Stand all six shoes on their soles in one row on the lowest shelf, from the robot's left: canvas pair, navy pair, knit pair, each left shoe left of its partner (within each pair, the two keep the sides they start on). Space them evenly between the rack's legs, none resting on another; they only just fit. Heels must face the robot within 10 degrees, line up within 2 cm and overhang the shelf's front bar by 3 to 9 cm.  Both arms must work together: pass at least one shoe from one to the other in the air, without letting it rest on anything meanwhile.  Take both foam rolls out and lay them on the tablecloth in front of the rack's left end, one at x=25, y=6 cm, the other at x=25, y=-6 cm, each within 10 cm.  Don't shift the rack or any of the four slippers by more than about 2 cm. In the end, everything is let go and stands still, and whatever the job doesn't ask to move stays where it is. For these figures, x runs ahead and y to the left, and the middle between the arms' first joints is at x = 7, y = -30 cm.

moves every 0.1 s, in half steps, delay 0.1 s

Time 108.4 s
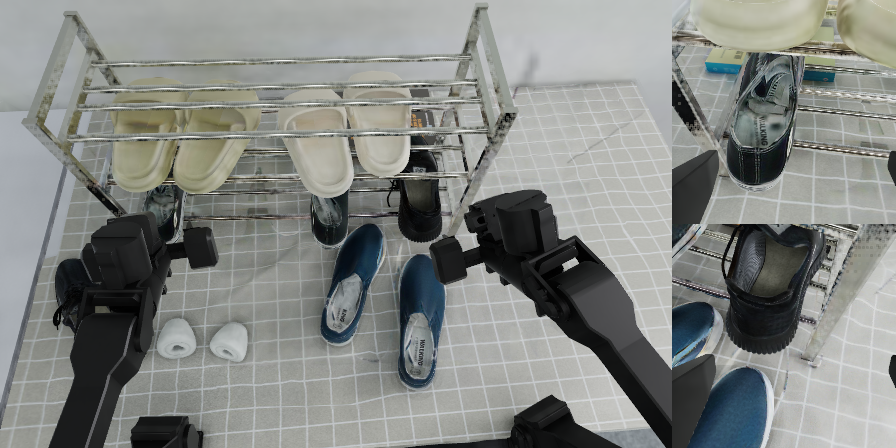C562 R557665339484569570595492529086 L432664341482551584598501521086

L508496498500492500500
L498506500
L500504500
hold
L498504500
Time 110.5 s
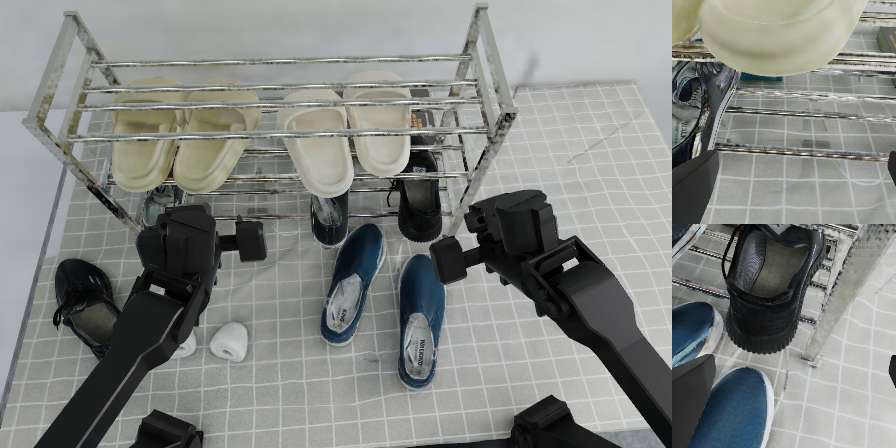C562 R557665339484569570595492529086 L458669346499554584600500501086

L683540483494544500500
L666538468496540500500
L630532464496530500500
L580520475498518500500
L533508488500508502500
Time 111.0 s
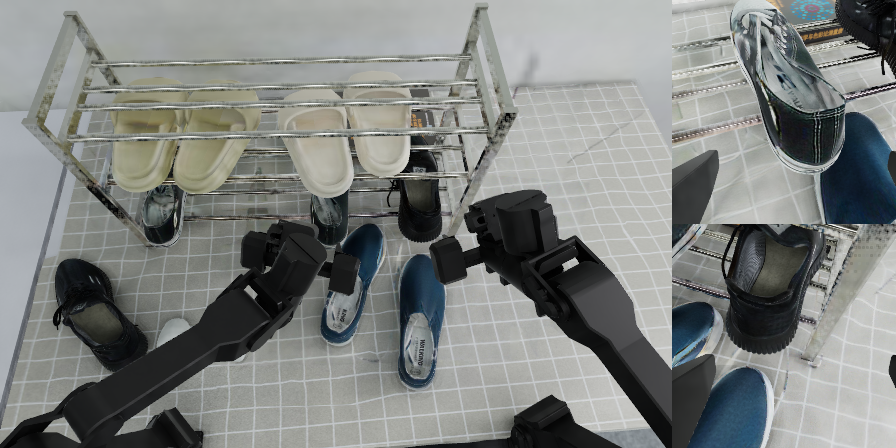C562 R557665339484569570595492529086 L494677339524558578596500470086

L506502498
hold
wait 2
L505508518498496500500
L513534557494488502500
L515560589492482502500
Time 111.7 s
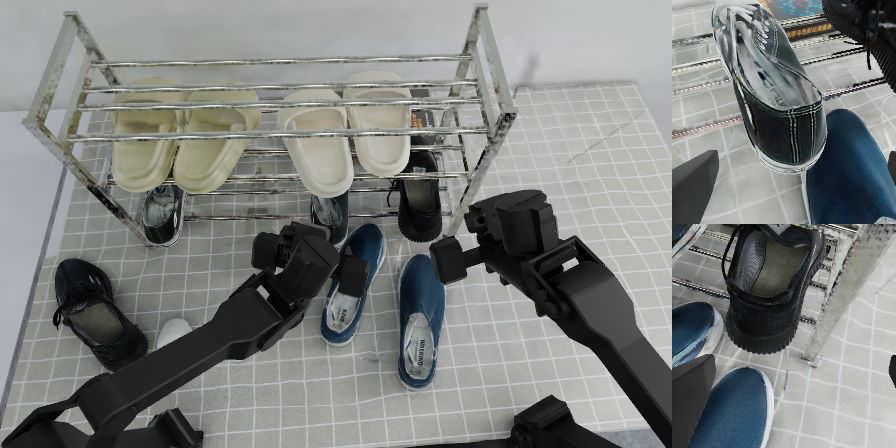C562 R557665339484569570595492529086 L496680343521559578596501473086

L509558579494486502500
L504528538498494500500
L500506508
hold
hold
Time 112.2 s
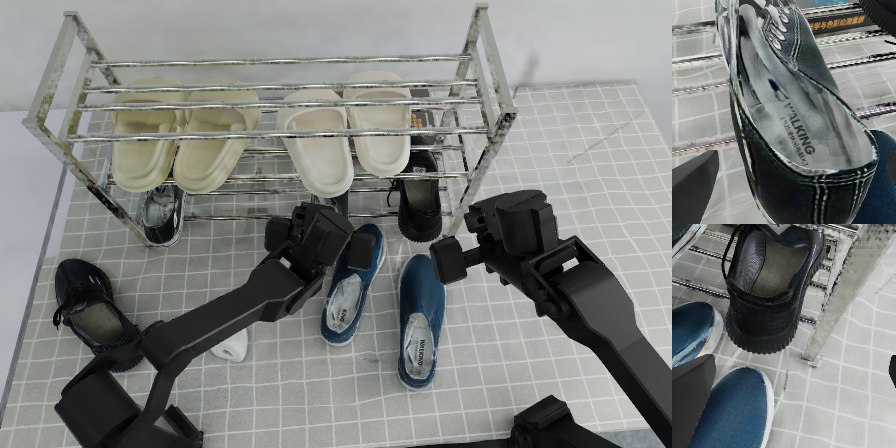C562 R557665339484569570595492529086 L497688353516561577598501479086

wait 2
L500502500500500500460
L500500500500500500460
L500502500500500500460
L502500500500500500460
L500490500500500500460
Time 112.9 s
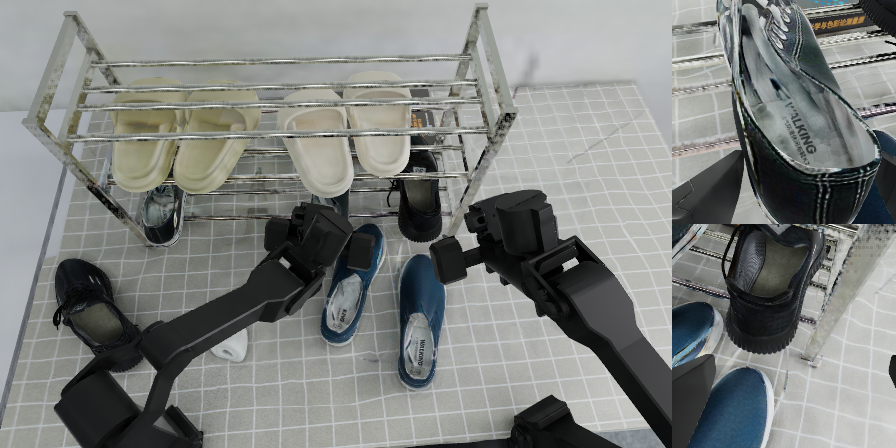C562 R557665339484569570595492529086 L497688353516561578598501479061

L500478500500500500460
L500482500
L500490502
L502494502
L500496502
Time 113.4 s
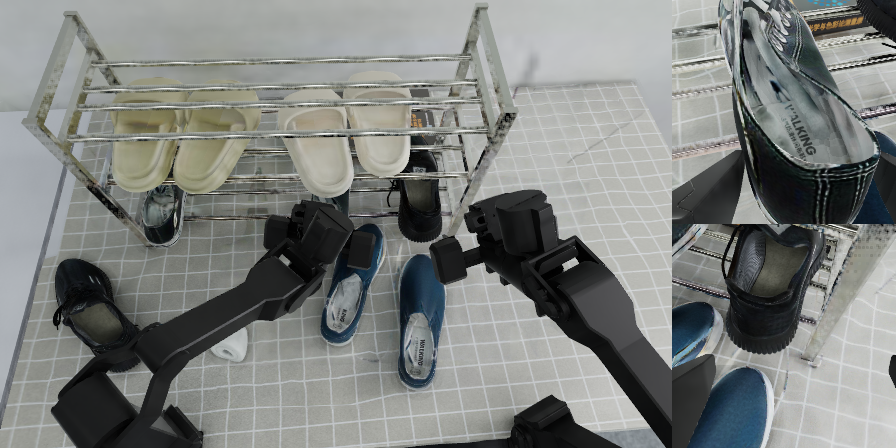C562 R557665339484569570595492529086 L497686353516562577598501479060

L500496502
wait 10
L486498501
L447494507498498500490
L399492508
L366490500496498498490
L353492485
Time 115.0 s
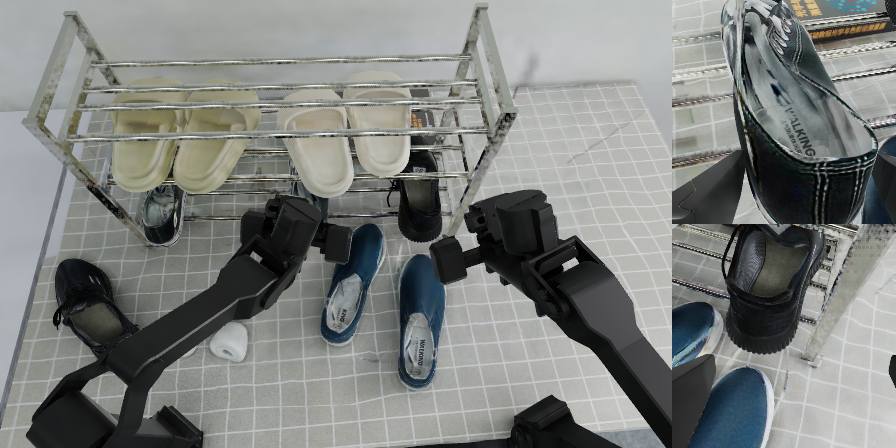C562 R557665339484569570595492529086 L480683354516562577598499481059

L357494471502500496490
L378498463504500498490
L410500465506500498490
L447500475
L479502489
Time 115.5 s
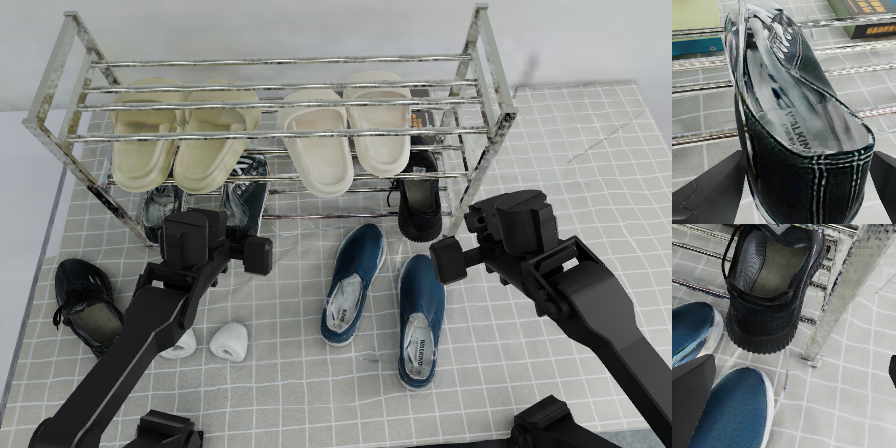C562 R557665339484569570595492529086 L452682347516560578598497482058

hold
hold
hold
L502504498
hold
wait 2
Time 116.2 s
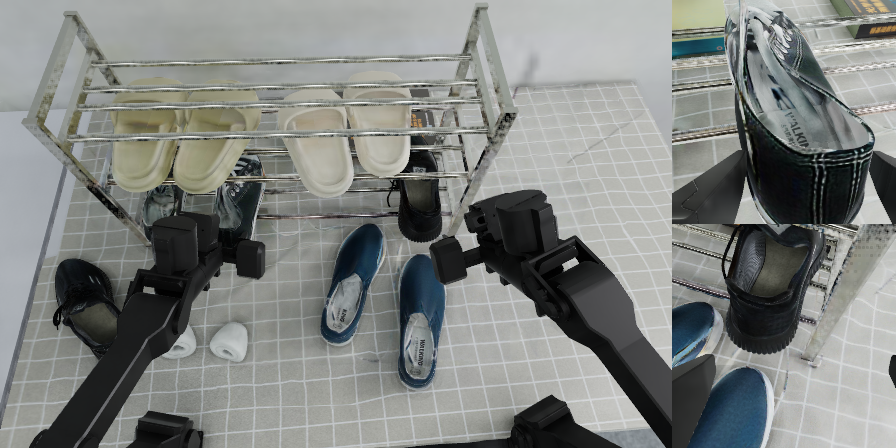C562 R557665339484569570595492529086 L452682347517559579598497482058

hold
L487504511502502500490
L452508533508502498490
L419514545512502499490
L424510535512502501490
L461504516506502500490
L494502502
